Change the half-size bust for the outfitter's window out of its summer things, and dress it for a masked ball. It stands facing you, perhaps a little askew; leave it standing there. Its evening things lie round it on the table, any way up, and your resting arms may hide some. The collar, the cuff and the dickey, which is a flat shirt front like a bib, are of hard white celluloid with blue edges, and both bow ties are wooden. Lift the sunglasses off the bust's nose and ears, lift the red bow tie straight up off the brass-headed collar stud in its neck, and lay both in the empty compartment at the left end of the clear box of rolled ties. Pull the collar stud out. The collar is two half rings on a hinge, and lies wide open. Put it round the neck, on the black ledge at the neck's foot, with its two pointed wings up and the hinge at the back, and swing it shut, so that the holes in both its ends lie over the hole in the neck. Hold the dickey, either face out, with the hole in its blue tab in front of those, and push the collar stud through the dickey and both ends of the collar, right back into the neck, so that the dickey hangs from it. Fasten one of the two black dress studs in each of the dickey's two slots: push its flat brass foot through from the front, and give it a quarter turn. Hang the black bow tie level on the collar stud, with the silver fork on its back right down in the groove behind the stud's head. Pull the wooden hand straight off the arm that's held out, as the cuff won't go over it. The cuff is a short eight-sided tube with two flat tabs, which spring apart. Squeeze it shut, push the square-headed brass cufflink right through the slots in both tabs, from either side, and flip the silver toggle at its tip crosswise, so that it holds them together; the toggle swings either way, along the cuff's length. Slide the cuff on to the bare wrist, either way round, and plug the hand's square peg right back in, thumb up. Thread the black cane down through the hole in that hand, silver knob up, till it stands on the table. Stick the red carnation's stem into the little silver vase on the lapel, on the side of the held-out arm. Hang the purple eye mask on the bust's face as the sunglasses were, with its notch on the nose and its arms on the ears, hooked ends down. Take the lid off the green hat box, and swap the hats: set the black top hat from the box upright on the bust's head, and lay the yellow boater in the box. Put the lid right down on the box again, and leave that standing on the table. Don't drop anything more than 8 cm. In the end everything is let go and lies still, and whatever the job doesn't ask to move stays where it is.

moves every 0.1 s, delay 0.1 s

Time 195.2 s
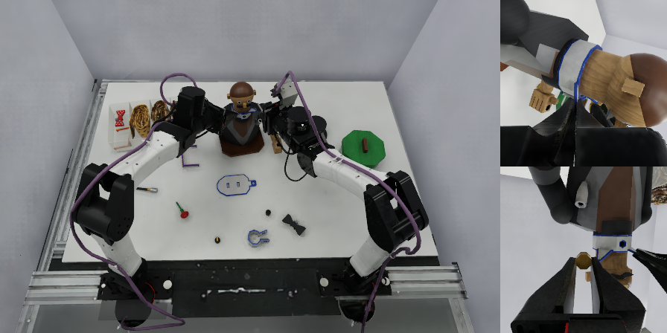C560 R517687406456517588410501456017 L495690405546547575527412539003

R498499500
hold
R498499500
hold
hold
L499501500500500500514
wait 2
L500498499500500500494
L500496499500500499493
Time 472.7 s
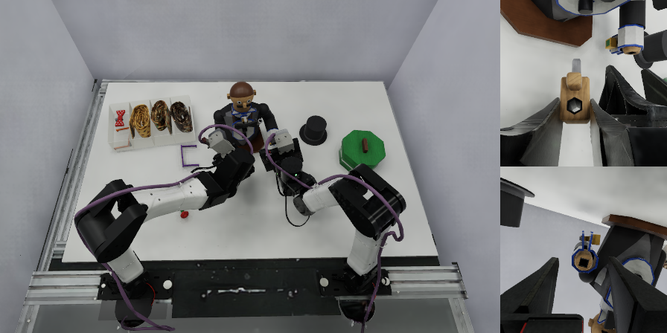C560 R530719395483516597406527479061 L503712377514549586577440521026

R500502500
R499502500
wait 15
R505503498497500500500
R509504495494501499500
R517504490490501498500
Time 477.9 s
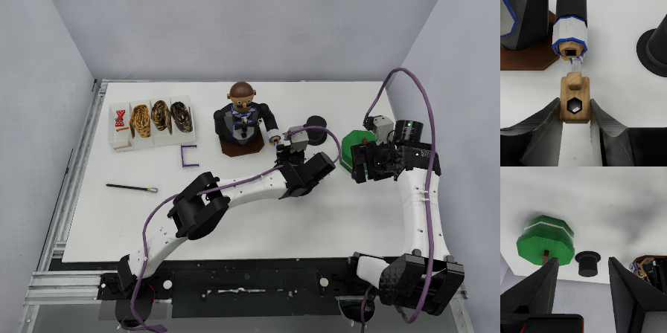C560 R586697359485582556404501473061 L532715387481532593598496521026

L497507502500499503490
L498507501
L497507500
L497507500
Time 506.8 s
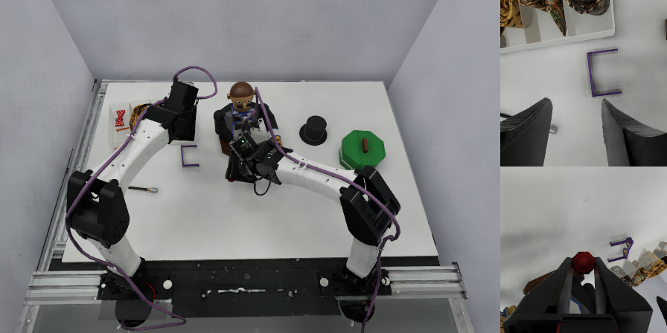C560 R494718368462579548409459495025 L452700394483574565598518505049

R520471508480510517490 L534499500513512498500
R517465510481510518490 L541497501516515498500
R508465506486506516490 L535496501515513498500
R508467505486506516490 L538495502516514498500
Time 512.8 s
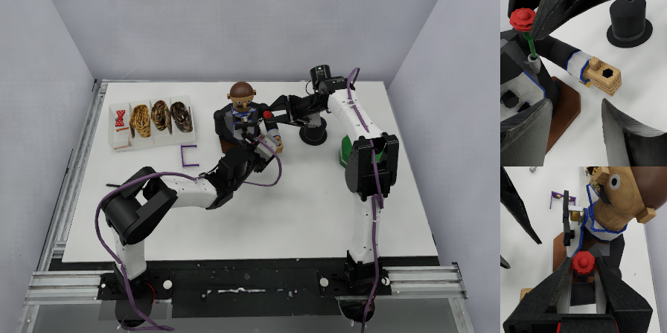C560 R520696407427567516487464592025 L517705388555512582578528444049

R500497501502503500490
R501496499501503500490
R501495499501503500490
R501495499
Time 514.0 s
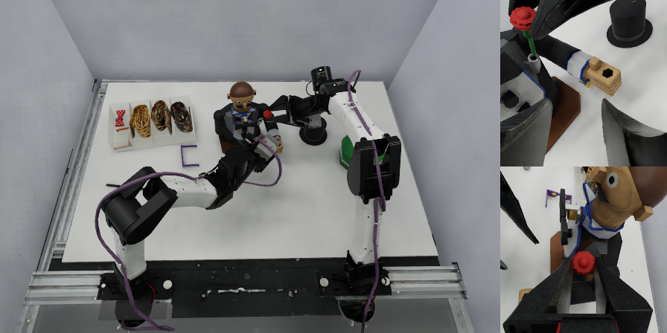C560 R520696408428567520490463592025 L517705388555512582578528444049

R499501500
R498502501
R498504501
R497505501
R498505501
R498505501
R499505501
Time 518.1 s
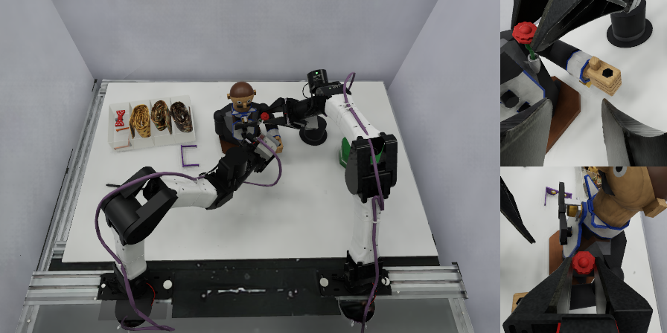C560 R519700409428566519490462592025 L517705388555512582578528444049

R498510504
R499507504
R499506503
R499505503
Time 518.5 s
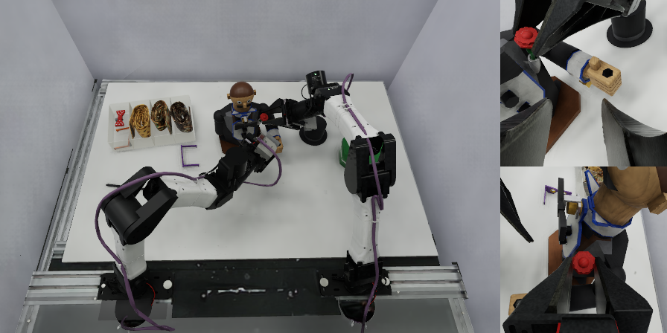C560 R518701409428566519490462592025 L517705388555512582578528444049

R499505503
R500505503
R500503502
hold
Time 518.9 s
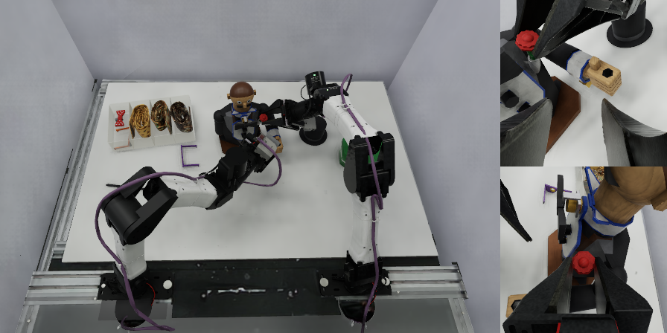C560 R518702409428566519490463592025 L517705388555512582578528444049

hold
R501501501500500500514
hold
hold
R500500499500500499489
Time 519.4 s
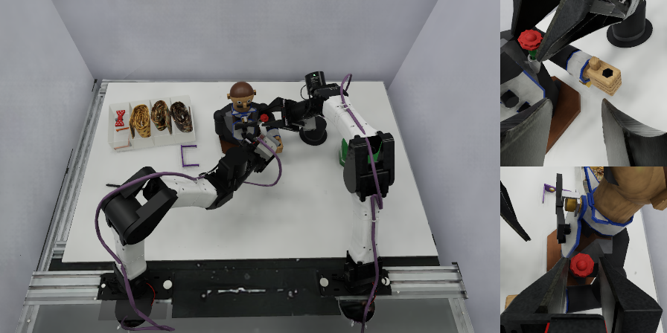C560 R518703410428566519490462592037 L517705388555512582578528444049

R500497498500500499487
R500496498500499500490
R501496498
R501496498
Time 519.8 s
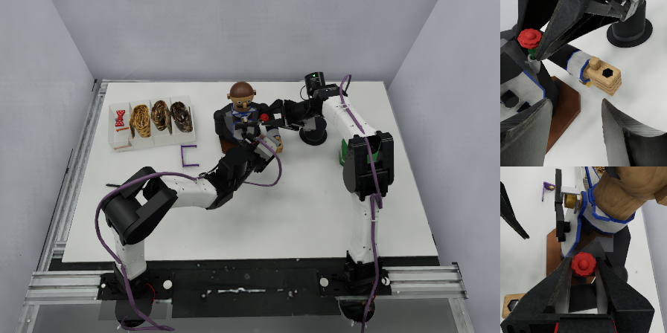C560 R518704410428566519490462592027 L517705388555512582578528444049

R500496498
R499496498
R499496498
R499497498
R500498499
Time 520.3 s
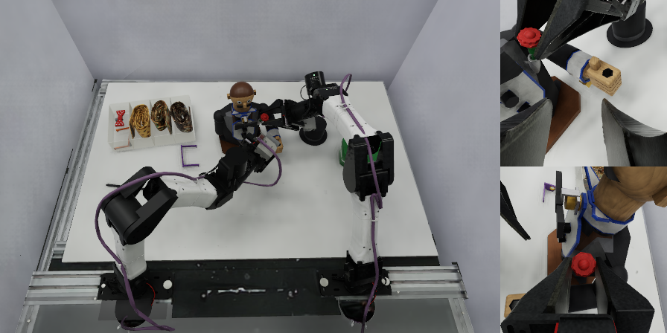C560 R518703410428567519490463592027 L517705388555512582578528444049

hold
R500498499500500500526
R499499498500500500526
R503496498500500500520
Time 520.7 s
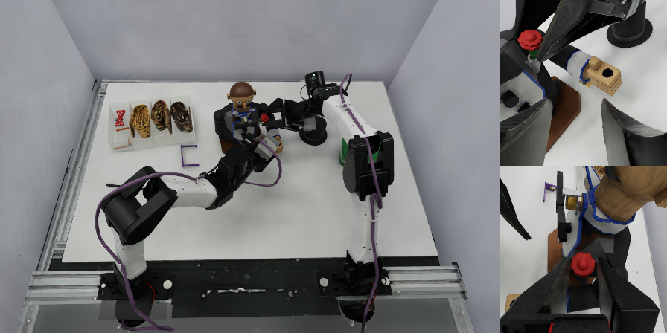C560 R518703410428567519490463592042 L517705388555512582578528444049

R507493499
R509490498
R510487497
R513484498
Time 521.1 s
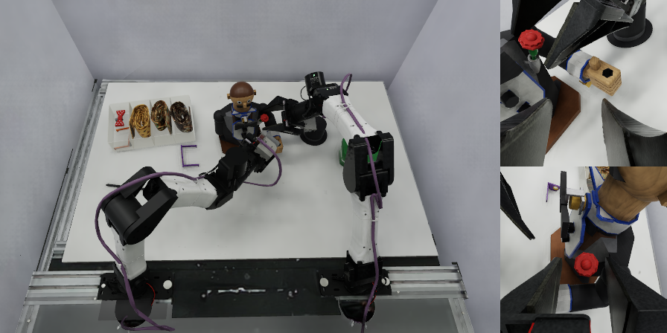C560 R518703409428568517489464593053 L517705388555512582578528444049

R515481497
R517475497502501502500
R518470496503500502500
R513471497504500503500
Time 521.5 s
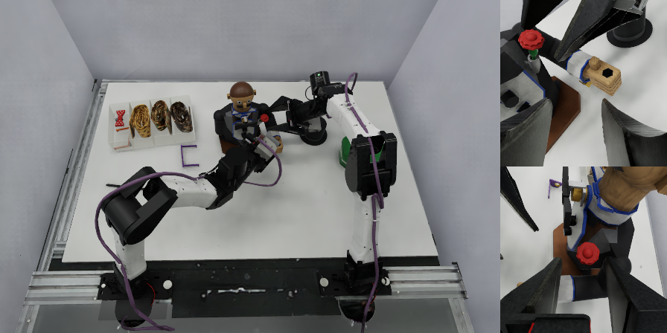C560 R522703409429569517489466593053 L517705388555512582578528444049

R508475497504500503500
R503481496503499502500
R501486496
R501487496
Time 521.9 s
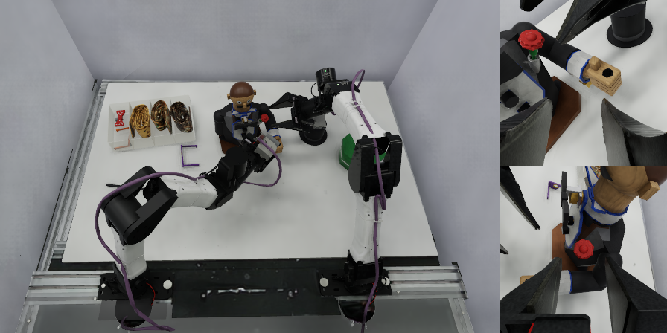C560 R525699409429568518489464593053 L517705388555512582578528444049

R501487498
R501488498
R501489499
R501492500
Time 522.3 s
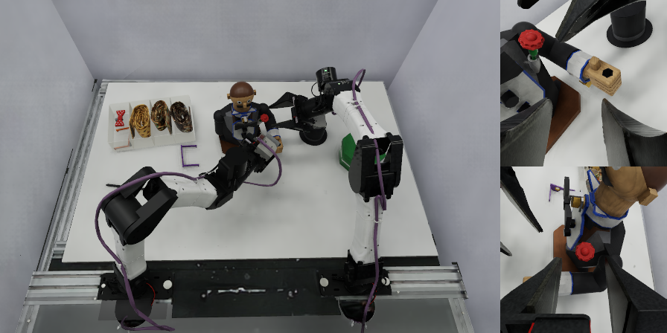C560 R525697408428567518489463592053 L517705388555512582578528444049

R501497501
R501502501
R501503501
R500503501
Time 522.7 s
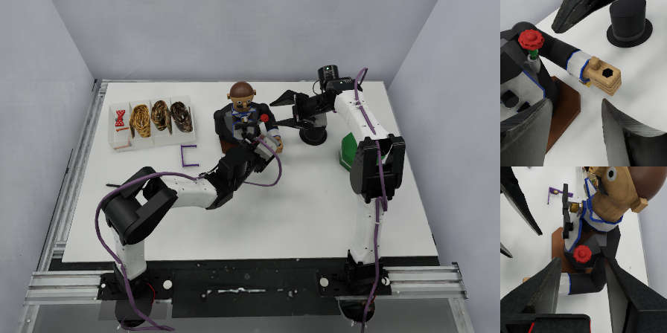C560 R525695408428566519489462592053 L517705388555512582578528444049

R500503501
R500503501
R500503500
R500503500
R500503500
R500503500
R500503500 L495502500499500502500
R500503500 L491504500498501504500
R500503500 L484507498496502507500
R500503500 L479508495495504509500
R500503500 L467506493493505513500
R500503500 L459504492491507515500
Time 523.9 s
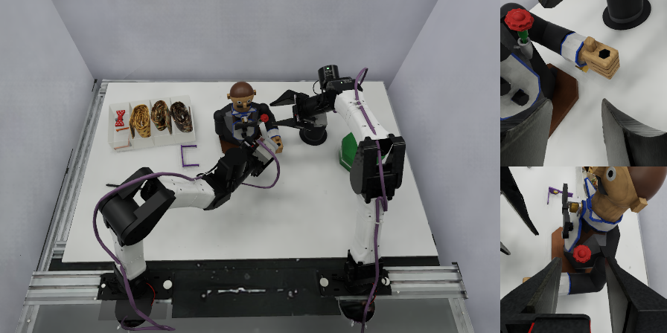C560 R525695408428566519489462592053 L514710386556521580574530440049

R500503500 L468502493493506512500
R500503500 L467506490492508514500
R500503500 L465513486490510516500
R500503500 L465516486490510516500
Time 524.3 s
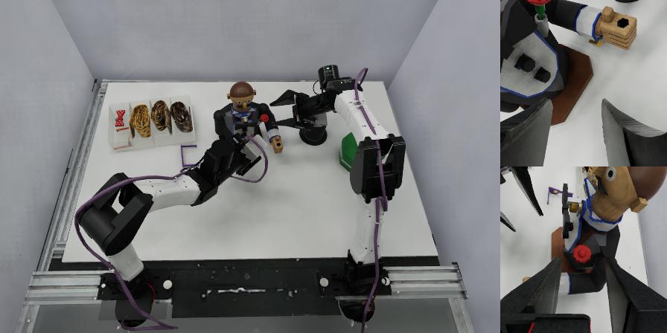C560 R525695408428566519489462592053 L504710385557532575567534434049

R500503500 L460512486489510516500
R500503500 L459511484489511517500
R500503500 L467510485490510514500
R500503500 L464509484490511515496
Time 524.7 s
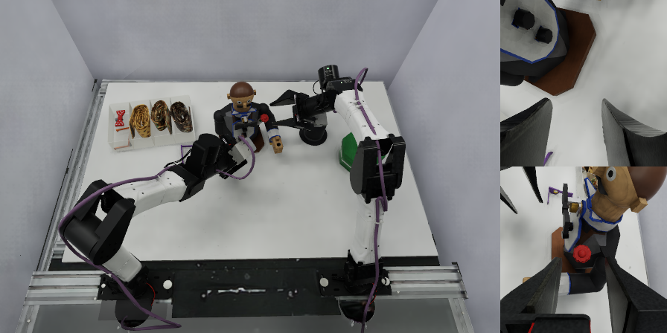C560 R525695408428566519489462592053 L493714382556548567557536426049

R500503500 L463508483489512516500
R500503500 L470504487491510513500
R500503500 L468500489492511513500
R500502500 L467497488492512513500
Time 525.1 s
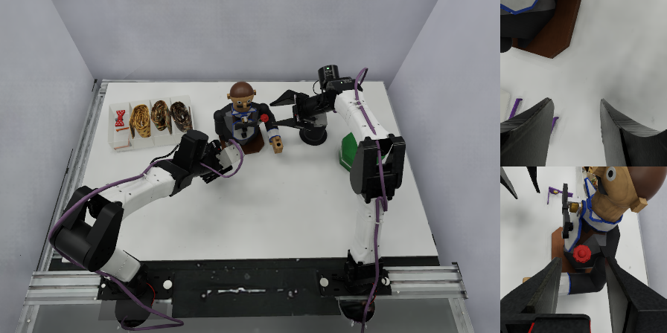C560 R525695408428566519489462592053 L482718378553564556546535418046

R500502500 L471496490493511511500
R500502500 L466497489492511512493
R500502500 L465498487491513514493
R500502500 L471497489492511511495
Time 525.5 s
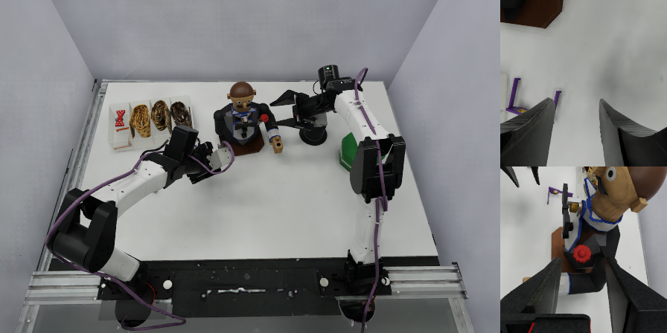C560 R525695408428566519489462592053 L472720375548574546535532412042

R500502500 L467499488491511513500
L464502485490512514500
L470503487491511511500
L465505487489511513493
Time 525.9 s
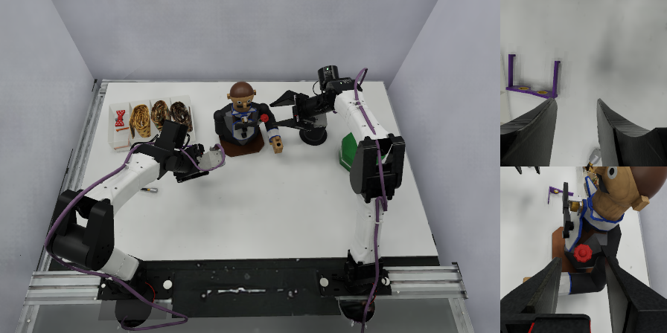C560 R525695408428567519489462592053 L463720373543582538524530408039

L463508485488512514493
L471507488489510511495
L465507487489510513500
L461508486488510516500
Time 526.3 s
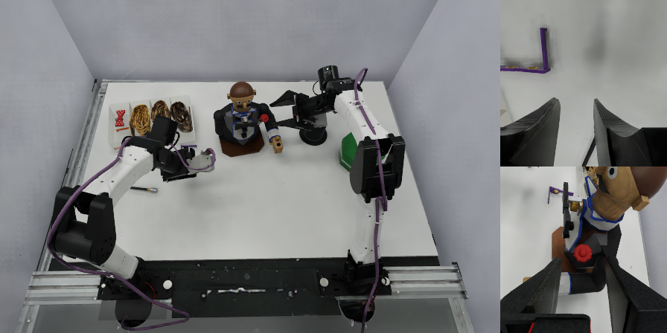C560 R525695408428567519489462592053 L453722371535589528513525404033

L464506489490509514500
L459507488489509516500
L459507487489509516500
L462505488489508515500
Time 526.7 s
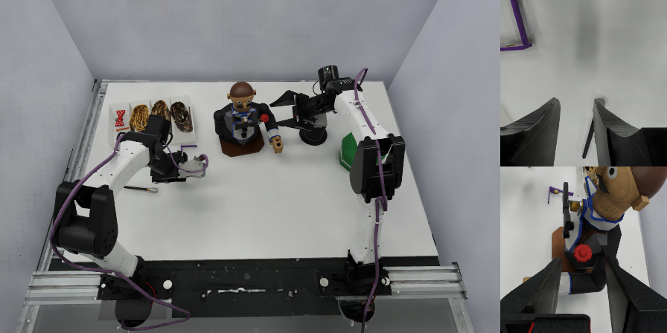C560 R525695408428567519489462592053 L443724368525595517502517402033

L464505489490508514500
L469503489491507512500
L472502490492506511500
L476501492492505509500
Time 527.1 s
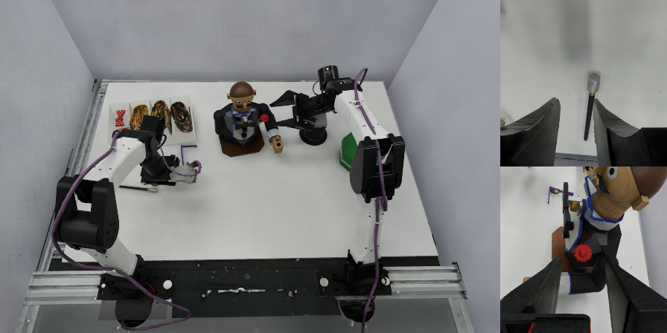C560 R525695408428567519489462592053 L434726366514598510494511401033

L480501493493504508500
L482500494493503507500
L483500493494502506500
L483500493494502506500
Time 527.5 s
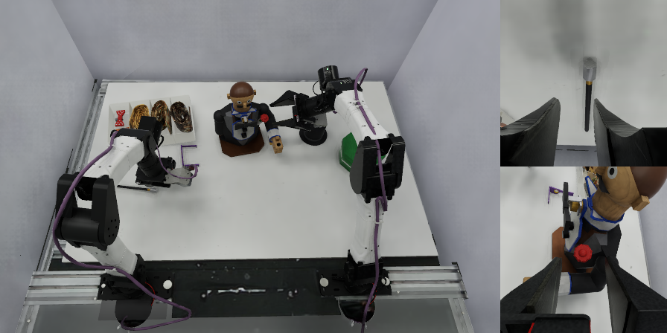C560 R525695408428567519489462592053 L430727366508599507489508401033

L484500493494501505500
L485501492494501505500
L488500492494501504500
L491500493494501503500
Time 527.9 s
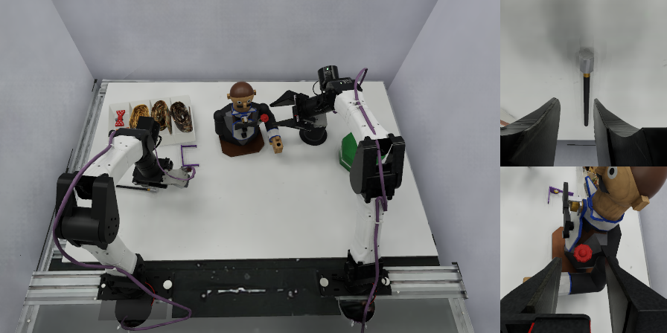C560 R525695408428567519489462592053 L427727366505600506488506401033

L493500493494500502500
L493500493495500502500
L494499494495500502500
L494498494495500502500
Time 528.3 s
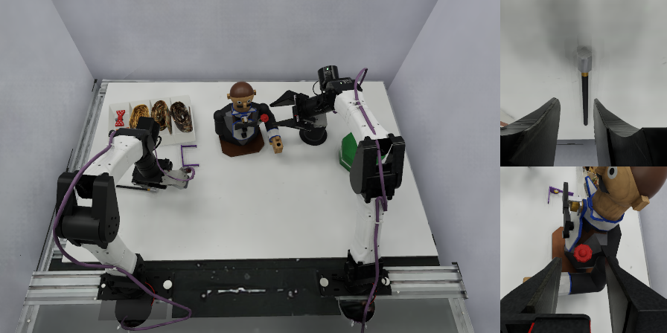C560 R525695408428567519489462592053 L427728365504600504487505401033

L495498495496499501500
L496499496
L498500496
hold
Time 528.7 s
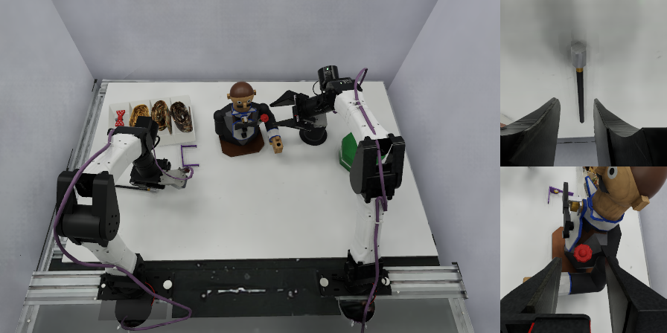C560 R525695408428567519489462592053 L425727364503600501488501401033

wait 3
L501504502
L501507504502501500500
L500514504
L500520504
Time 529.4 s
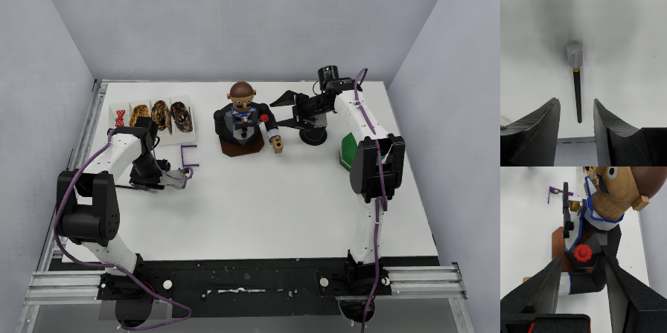C560 R525695408428567519489462592053 L425727364503600500488501401033

L500519501
L500520500
L500518501
L500518500
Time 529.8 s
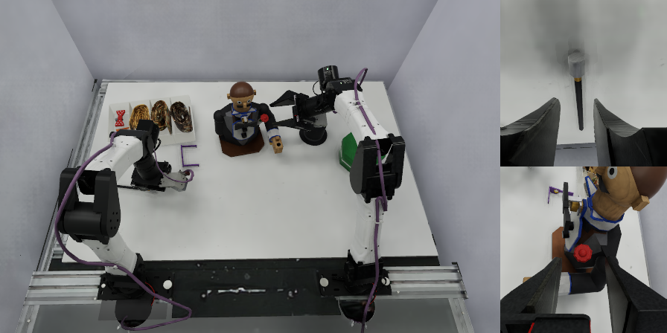C560 R525695408428567519489462592053 L425731364503600501487501401033

L500518499
L500517499
L500516499500500500500
L500516498
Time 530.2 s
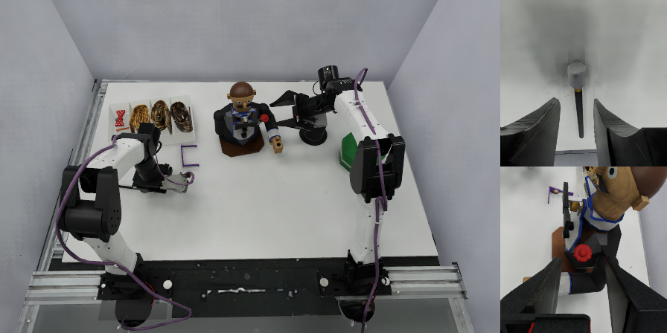C560 R525695408428567519489462592053 L425735364503600501487501401033

L500513498
L500510497
L500507497
L500507497
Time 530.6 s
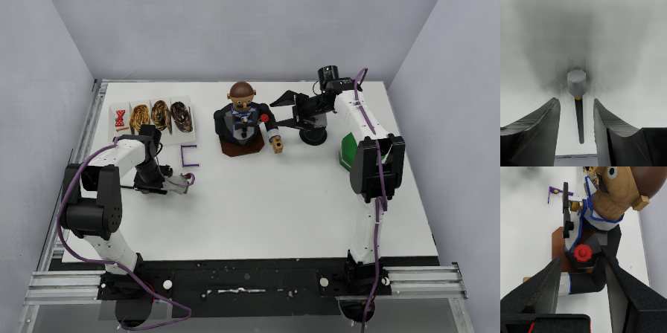C560 R525695408428567519489462592053 L425737364503600501487501401033

L500506496
L500506496
L500505497
L500502499500500500467
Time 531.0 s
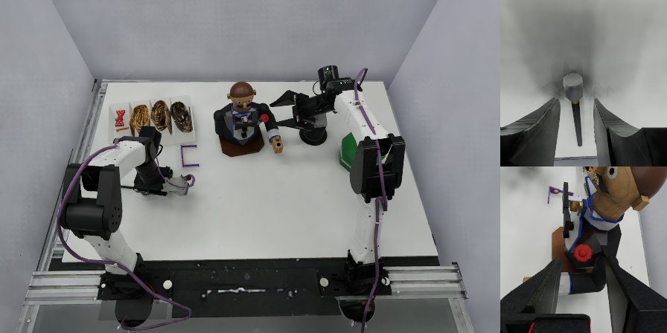C560 R525695408428567519489462592053 L425738363503600500487500401033

L501501501500500500467
L500500501500500500479
L500501499499500500493
L500501499499500500493
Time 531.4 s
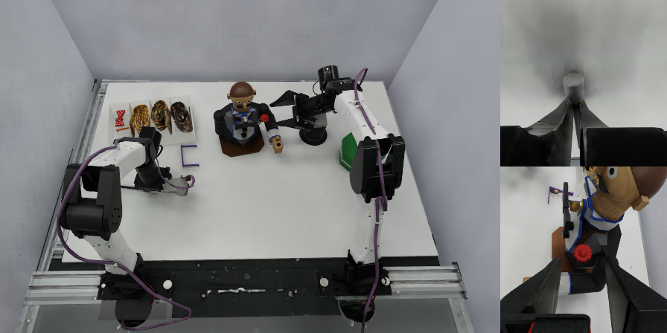C560 R525695408428567519489462592053 L425738364502600501487501401008

L500501500499500500493
L500501499
L500501500
L500500500
hold
L500497500
L501493499
L501485498
L500478498
L501469500
L501463504
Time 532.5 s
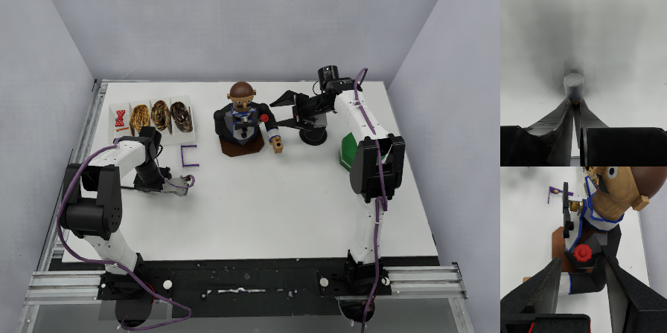C560 R525695408428567519489462592053 L425737363502600498487499401008

L501468503
L501475500
L500481497
L500484498503500500493
